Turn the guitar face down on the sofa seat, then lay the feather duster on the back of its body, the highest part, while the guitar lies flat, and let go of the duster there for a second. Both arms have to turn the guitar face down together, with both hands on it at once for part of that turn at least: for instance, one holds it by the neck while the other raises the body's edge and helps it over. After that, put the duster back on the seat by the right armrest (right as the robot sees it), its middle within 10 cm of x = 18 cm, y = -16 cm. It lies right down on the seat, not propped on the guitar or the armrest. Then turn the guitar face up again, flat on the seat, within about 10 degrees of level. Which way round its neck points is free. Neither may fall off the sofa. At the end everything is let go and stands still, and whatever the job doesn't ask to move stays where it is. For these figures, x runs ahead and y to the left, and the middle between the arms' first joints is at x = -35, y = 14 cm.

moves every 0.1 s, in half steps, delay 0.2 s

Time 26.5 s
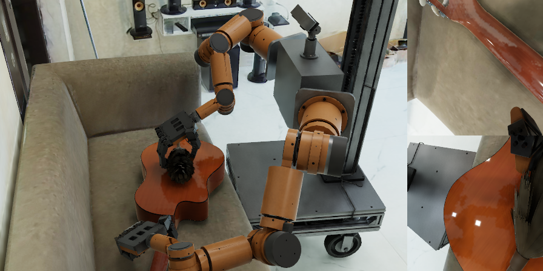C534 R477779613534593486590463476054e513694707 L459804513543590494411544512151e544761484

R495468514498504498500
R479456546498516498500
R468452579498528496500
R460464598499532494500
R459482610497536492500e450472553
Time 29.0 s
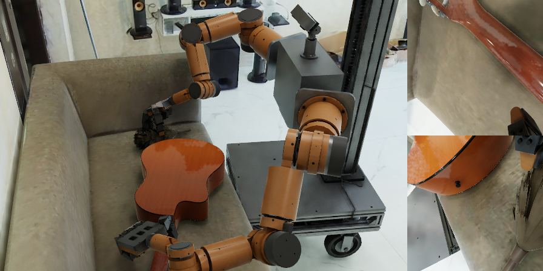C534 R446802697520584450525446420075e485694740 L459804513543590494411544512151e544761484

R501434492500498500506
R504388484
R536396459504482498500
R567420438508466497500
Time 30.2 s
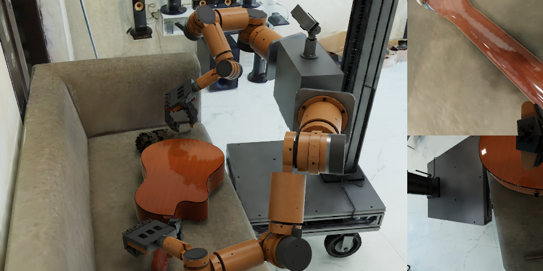C534 R484771667548587490567457440076e500671727 L459808517521598497404522515094e555771490

R534528465504486498500 L505510511503500510500
R512530485 L503506506501500506500
R500518496 L502504504
hold
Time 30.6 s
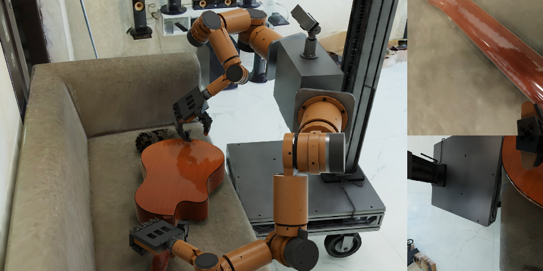C534 R495776657550587502576457450076e505674719 L460811521509600499402510515094e562776496

hold
hold
R500506498 L500502500500498500494
R498512498 L500504498500498500494
R500514500 L500506498
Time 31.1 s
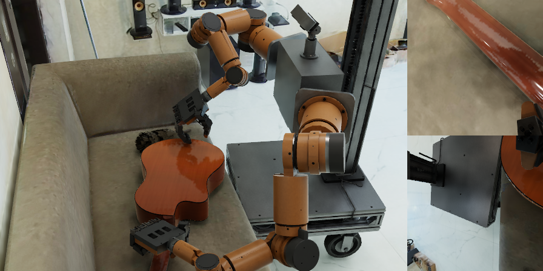C534 R495777657550586502576457450076e505676719 L461811521509600499402509515091e562776497

R502514502 L498506500
R503516508 L498506500
R503516510e490520501 L500508498
R505516513e488524503 L500506500
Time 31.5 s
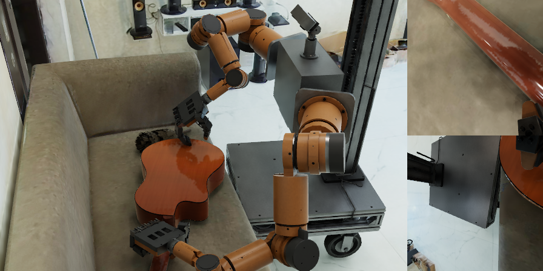C534 R495780657550587502576457450075e504678718 L460813521509600499401509514087e562776497

R505518513 L498504500
R505516511 L498500500502498500476
R503512510 L500498500502498500476
R503510508 L500500500500500500483
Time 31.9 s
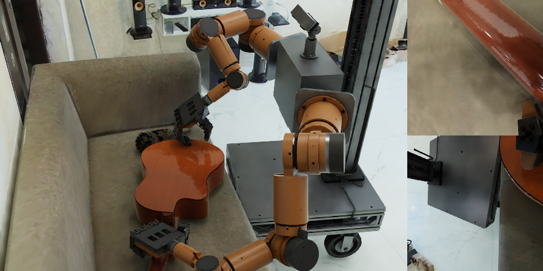C534 R496784659550587501576457450075e502681719 L460814520509600499401509514076e562776497

R501508506 L500500500500500500484
R502504504e492516501 L500498500500500500482
Re492516501 L500498500500500500487
L498494498498500504487
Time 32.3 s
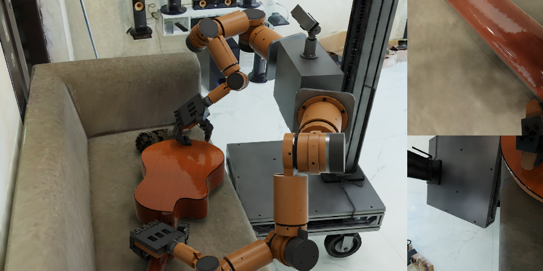C534 R496785660550587502576457451075e502682719 L460813520509600500401509514044e562776497

L494492497493502507492
R498496498 L492488497493502509494
R497490494 L490484497495500512494
R493482487 L488480501494500518495
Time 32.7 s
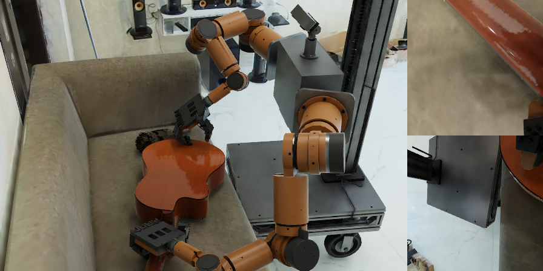C534 R496785660550586502576457450075e501684719 L460812520505600496401506515036e563777498

R494478483 L488474503492502521505
R497468492 L485468505494504523500
R498458502 L481462504493504527500
R497454506 L481458506495502528490
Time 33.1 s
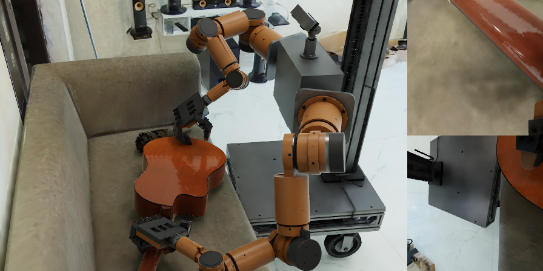C534 R495781658550586502576457450075e501681719 L457807520491599491402492517035e564778500

R497454506 L483458510497504526490
R498458504 L483464510498504520490
R496462504 L483470508499502512490
R498470504 L481480508497502506490
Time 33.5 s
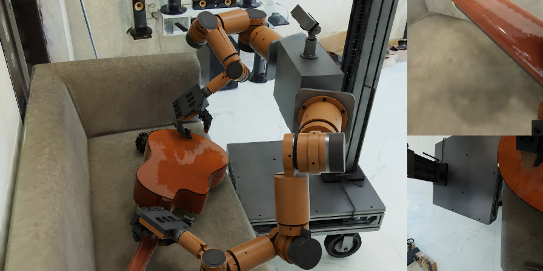C534 R495772659550586502576457450075e502675722 L453798522471595488406474520036e565779503

R498476502e518466502 L477490508
R498484502e520468500 L477496508498500502490
R498488502 L479500508
R500496500 L490500503
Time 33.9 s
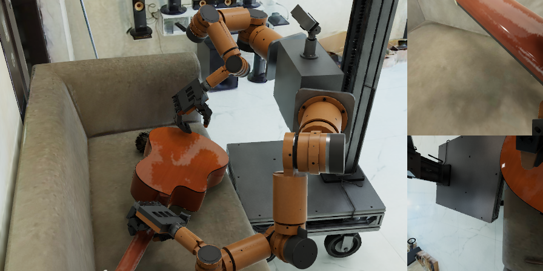C534 R495766660551586502575457450075e503669724 L449795524467593487407470522037e562778503

hold
hold
hold
R500502498 L509502493500496498490
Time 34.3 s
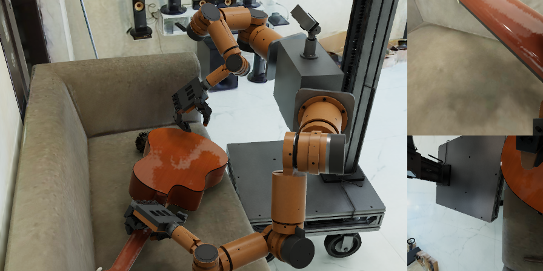C534 R494765660550586502576457450075e504668724 L447795525466593486407470522037e560778504

R500504498 L517504488498494496490
R499512494 L530514479499490494490
R499518490e512504485 L539520474499488490490
R499522490e512506483 L541522474499490490490
R497522488502498502500 L536522478499490490490
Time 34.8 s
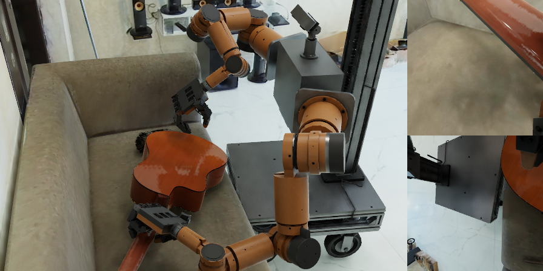C534 R494767659550586502575457450075e504669723 L452797522472595484405474517037e565779504

R499524488 L528526483501492490490
R499526488 L524528484501494490490
R499528492 L522532486503494490490
R501528494 L519536488503494490490
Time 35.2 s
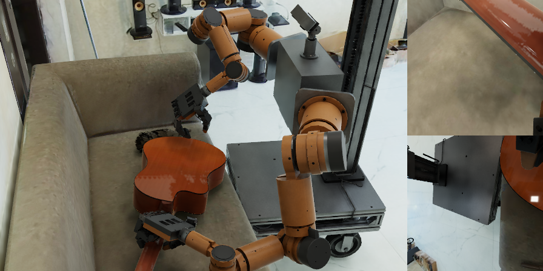C534 R494772656550587503576458451075e506671720 L459802517480596483402482511037e572781503

R500524498 L517534492503494490490
R500522500 L515530491503496490490
R500516500 L511520495503498492490
R500508500e488518503 L508512497
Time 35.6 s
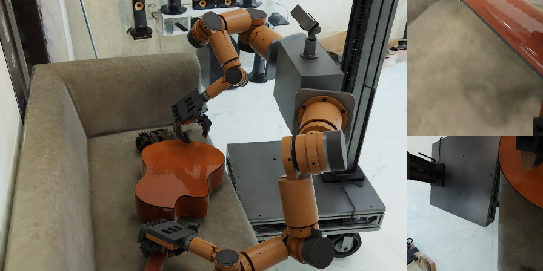C534 R494777655550587503576458451075e506675718 L463810515489598484401490507036e575781504

Re488514503 L504506498
R502504500
hold
hold
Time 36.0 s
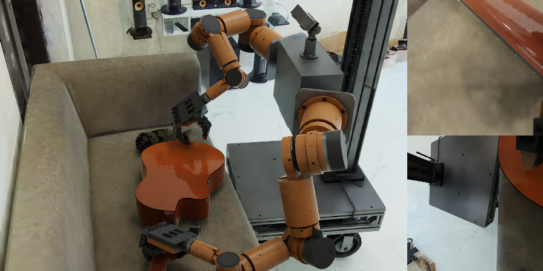C534 R494779655550587503576458451075e504678718 L464812515491598485401492506036e576781503

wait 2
R504504498
R508508497
R510510499498502500500
R506506501
R502506502
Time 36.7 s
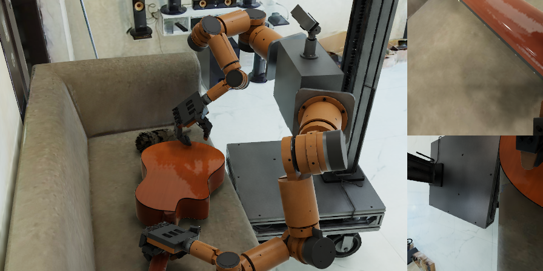C534 R495780655550587502576458451075e505679717 L464812515491598485401492506036e576781503

R502508502
R502510502e490518501
R502508502e490518503
R502508502
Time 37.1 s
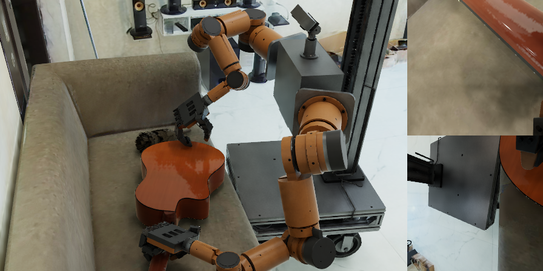C534 R495781655550587502576458450075e505680717 L464812515491598485401492506036e576781503

R502506502
R502504504
R502504504
R502506504
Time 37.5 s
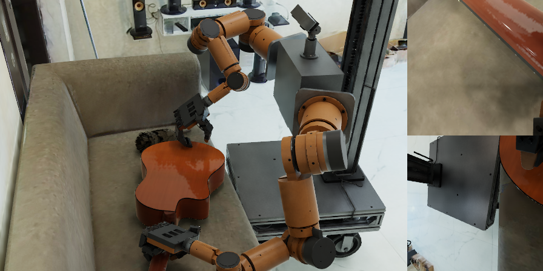C534 R496783656550587501576457450075e503682717 L464812515491598485401492506036e576781503

R502506504
R502504504
R502504504e492512503
R502504504e489514505
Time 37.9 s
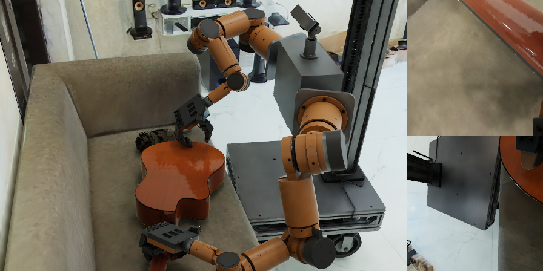C534 R496783656550587501576457450075e503683717 L464812515491598485401492506036e576781503

R502504502
hold
R500504502
R502506504
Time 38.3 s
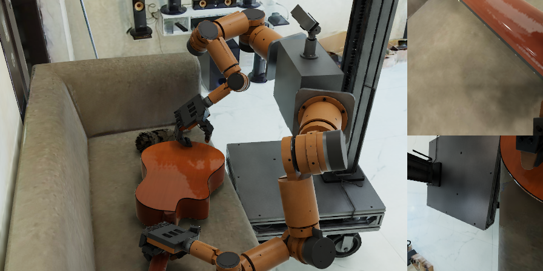C534 R496784657550587501576458450075e502684718 L464812515491598485401492506036e576781503

R502504504
R502504504
R500504502
hold
hold
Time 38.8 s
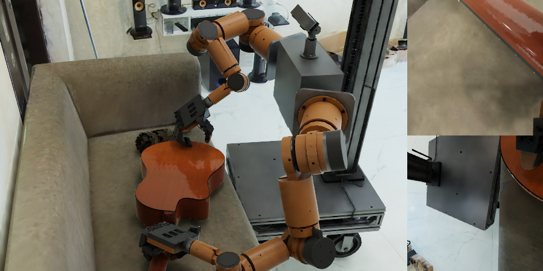C534 R496785657550587501576457450075e502685718 L464812515491598485401492506036e576781503

hold
R502504504
R503508506502500500500
R503510508
R501510506
R502506504 L500500500502500498522
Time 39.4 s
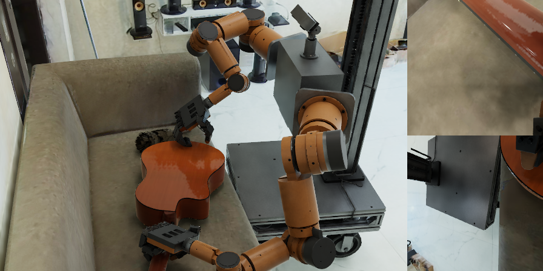C534 R497786658549587502576458450075e502685718 L464812515491598485401492506036e576781503

L498500502502500498522
Re492512503 L493502505507504495530
R500500500 L500500500500500500517
R500500500 L500500500500500500500
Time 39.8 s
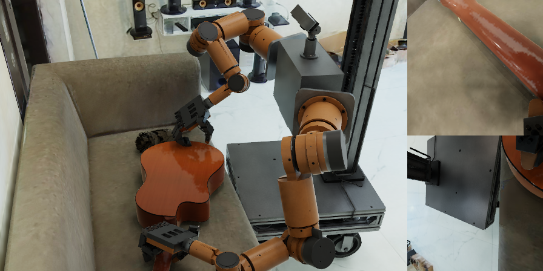C534 R496786658549587502576458450075e502686718 L464812515492599487400493506062e576781503

R498498500 L502506504507502495500
R500496500
R502496500
R502496498
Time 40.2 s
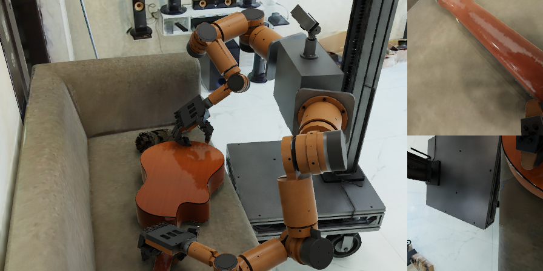C534 R496786658550587502576458450075e501687718 L464812515493599488400494507073e574781502

R500496498
R498496498
hold
hold
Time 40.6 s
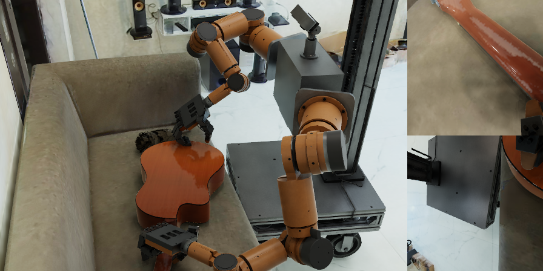C534 R496785658549587502576458450075e501687718 L464812515493599488400494507073e574781502

hold
hold
hold
R502502500
hold
hold
hold
hold
hold
R500502500
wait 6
R502502500
hold
hold
hold
R500502500
hold
hold
hold
R502504502 L500500502500500500507
R502506504 L500500502502502498507
R502504504
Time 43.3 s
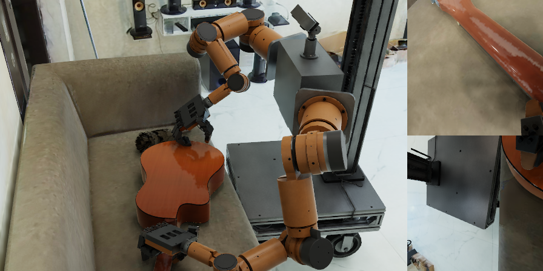C534 R496785658549587502576458450075e501687718 L464812515493599488400494507076e574781502

R502502504
R500504504 L498502502502502496500
R500504504 L498502504505502494500
R502504504 L498500504504502496500
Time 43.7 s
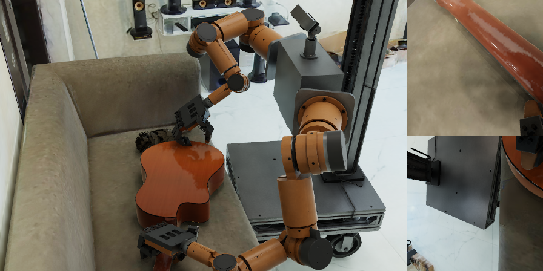C534 R496786658549587502576458450075e501687718 L464812515494599490400495508080e573780502

R502504504 L498502504504504496500
R502504504 L498502504507504495500
R502504502 L498502502507504495500
R500504502 L498502502507504495500
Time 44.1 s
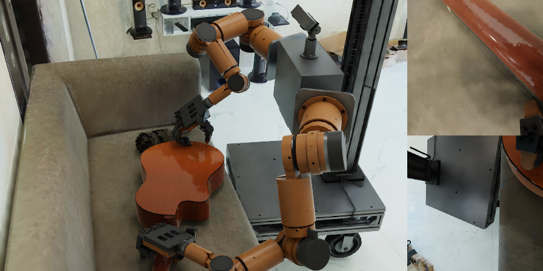C534 R496787659549587502576458450075e500687719 L463813516498600493400498509080e571780500

R500504504 L498500504505502494500
R502502502 L498500504505502494500
L498502502507504495500
Re496512502
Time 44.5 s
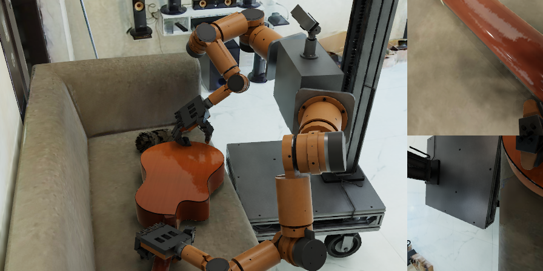C534 R496787659549587502576458450075e500688719 L463813517501600497401502511080e568778499

Re496512504
hold
hold
hold
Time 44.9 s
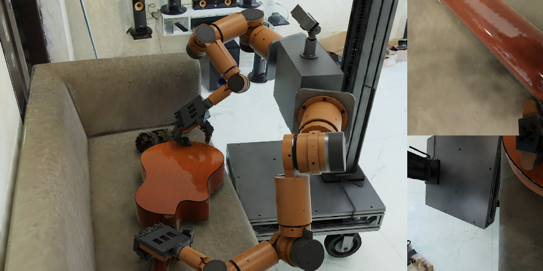C534 R496787659549587502576458450075e499689719 L463814517503600499401503512080e566778498

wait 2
R500504502 L500502502
R500506504 L498502502
R502504504
R502502502 L498500500500500500484
R500502502 L498500500500500500484
L498502500500500500482
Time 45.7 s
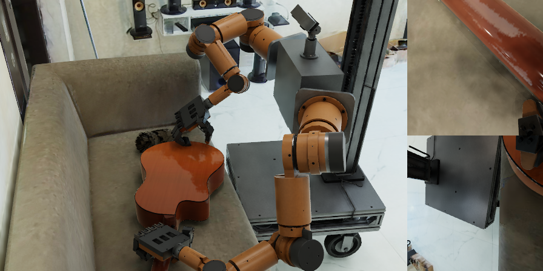C534 R497788660549587502576458450075e499689719 L462814517503600500401503513073e566778498

L498502502500500500483
L498498502500500500483
L498498500500500500487
L498500500500500500492
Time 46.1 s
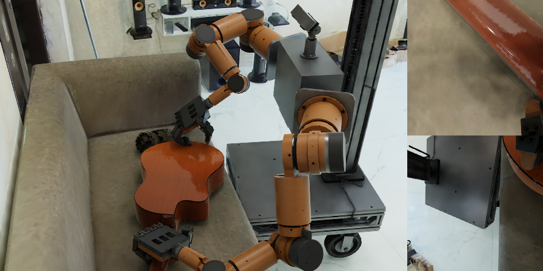C534 R496788660549587502576458450075e499689719 L462814517503600499401503513044e565778498

hold
hold
hold
R500504502 L500500502500500500518
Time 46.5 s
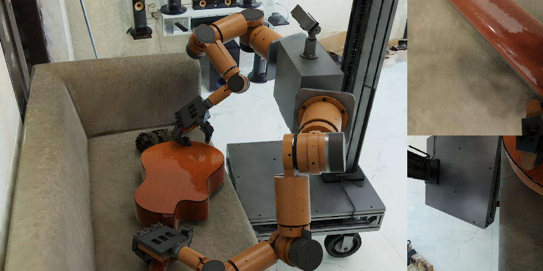C534 R496788660549587502576458450074e499689719 L462814517503600500401503512037e565777498

R500506502 L500500502500500500518
R500506502
R500504502 L500500502500500500522
R502504502 L498500504500502500524
R502504502 L498500504500502502507
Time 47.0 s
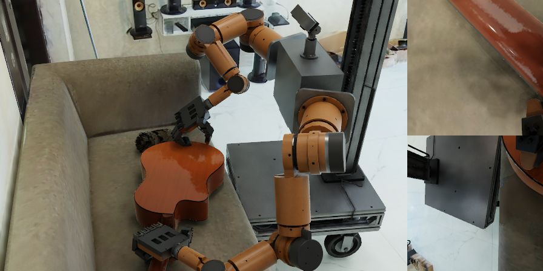C534 R496789660549587502576458450074e499690719 L461814517503600499401503513061e565777498

R500504502 L496500504
hold
L498500502500502500507
R500502502 L498500502500502500507
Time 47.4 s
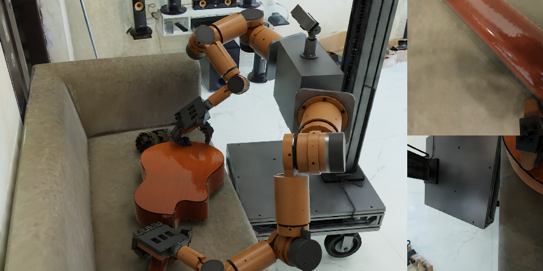C534 R496789660549587502576458450075e499690719 L461814518502600499401502514076e564777498

L498500504
R500504502 L496500504502502502500
hold
hold
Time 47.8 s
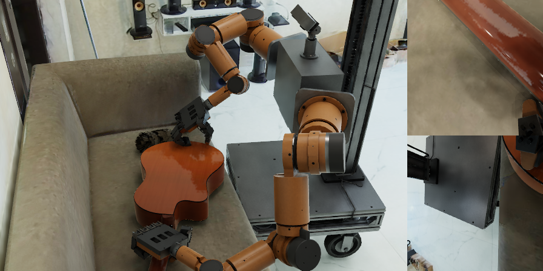C534 R496789660549587502576458450074e499690719 L460814519502600500401502515083e564777498

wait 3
L502502500
L504504500
hold
L502502500
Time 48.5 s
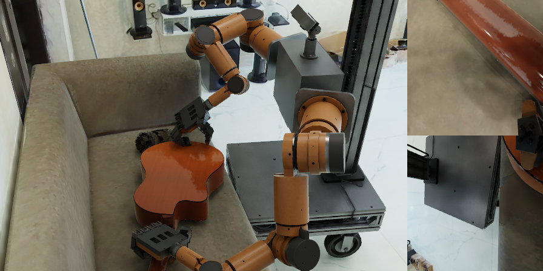C534 R496790660549587502576458450074e499691719 L460814519501600500401501515083e563777498

L500504500
L500504500
L500504500
L500504500
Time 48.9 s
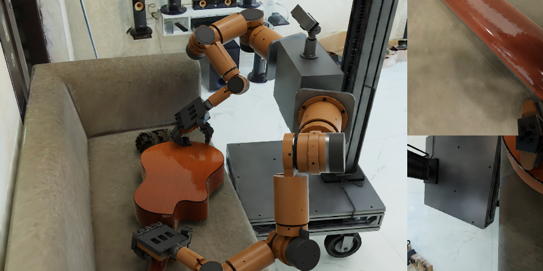C534 R496790660549587502576458450074e499691719 L460814519501600500401501515083e563777499

L500500500
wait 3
L500502500
L500504500
L500504500
L500500500
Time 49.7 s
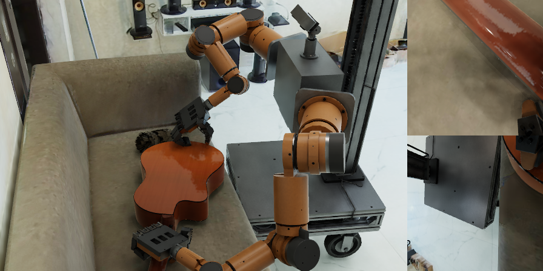C534 R496790660549587502576458450074e499691719 L460815519501600500401501515083e563777499

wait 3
L498500500500500500489
L496500500500500500489
hold
L498500502500500500486
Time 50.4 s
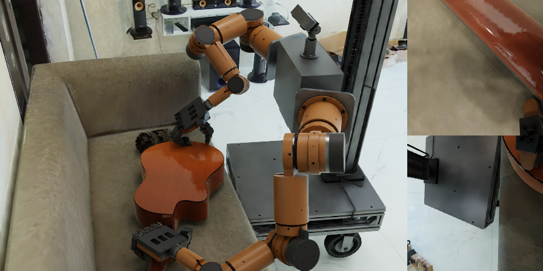C534 R496790660549587502576458450074e499691719 L460815519501600500401501515071e563777499

L496500502500500500485
hold
L496500500500500500486
L496500500500500500485
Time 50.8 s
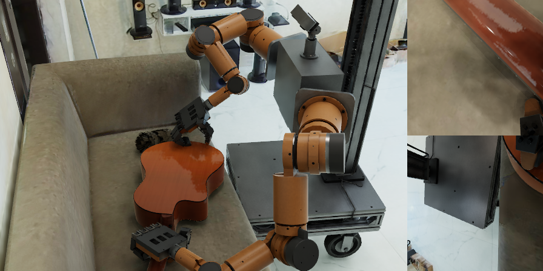C534 R496790660549587502576458450074e499691719 L460815519502600500401502515056e562777499

hold
L498500502500500500487
L498500502500500500486
hold
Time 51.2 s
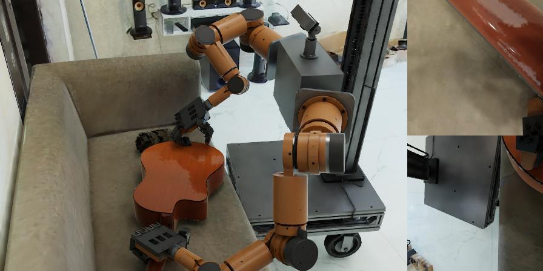C534 R496790661549587502576458450074e499691719 L459815519502600500401502515036e562777499

hold
hold
hold
hold
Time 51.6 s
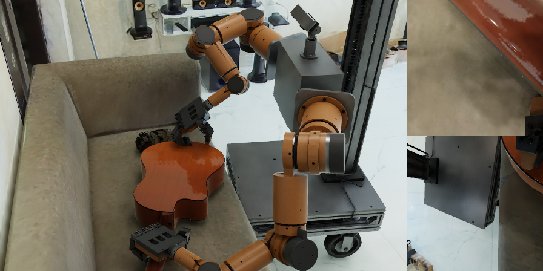C534 R496790661549587502576458450073e499690719 L459816519502600500401502515028e562777499

R500492500 L498494500498500502500
R500484500 L498488498495500506500
R500474500 L498480496493500507500
R500466500 L498474498491500509500
R498462498 L496472500492500515500
R496462496 L494470501494502518500
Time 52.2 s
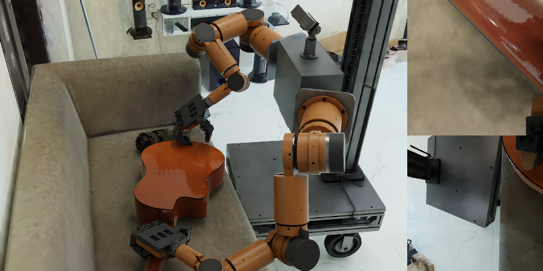C534 R496785661550587502576458450076e499688720 L458812519497600496401498516028e563777499

R496462496 L491466507494502521500
R497462494 L487460511493502527500
R497462494e514456503 L487460513495502526500
R496460496e518452504 L486462515496502524500
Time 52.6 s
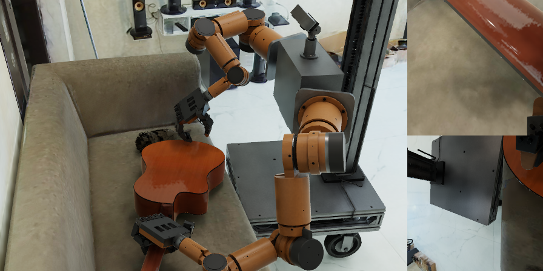C534 R496777660550587502576458450076e499682721 L457804519481598490403483517028e566779501

R494460495 L486468515496502518490
R497468494 L486472515497502512490
R496474496 L483482512497500508491
R498478498e516468502 L479492510498498502494
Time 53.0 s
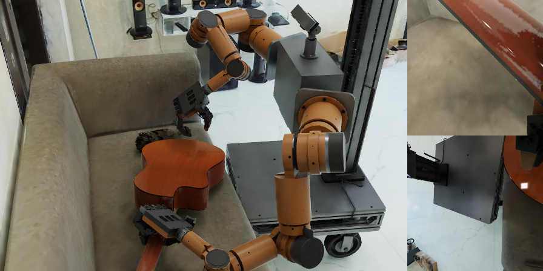C534 R495769659550587502576458450075e502674722 L454796522465593487407468520018e567780505

R498486498e520468500 L479496508498500500495
R496490498 L481500508498500502492
R500496500 L490500503
hold
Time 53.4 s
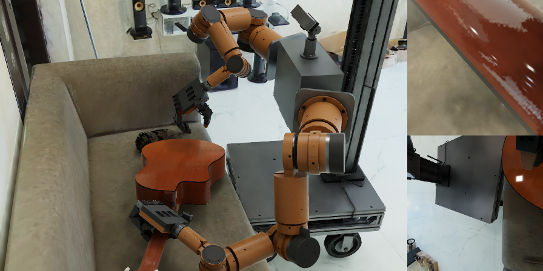C534 R495765659550587502576458450075e504669723 L449795524463592486408466520000e564780506

hold
hold
hold
R498496498498498504540 L502500504507502495500
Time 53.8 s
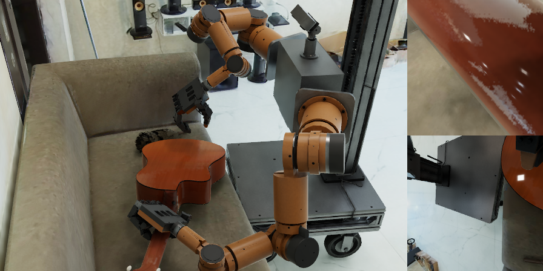C534 R495765658550587502576458450075e504669723 L449795525463592485408466520000e563779506

R498490496499496508540 L503500506513506491500
R499478492501490514540 L505500511521506488500
R497468488498484520535 L509500515528506485500
R495462485497482526515e535468491 L507498511524506484500
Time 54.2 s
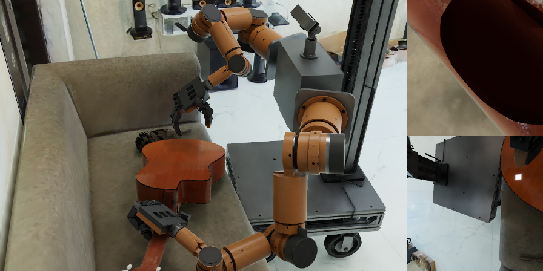C534 R495763658545589503579461452125e506667722 L449795526467594494407469520000e562779505

R496456483499480530500e539468490 L505496507518502482500
R496454483499478530500 L506494497510496479500
R496456483497478530500 L509494487504494476500
R493456485499480532500 L513492487501492468500
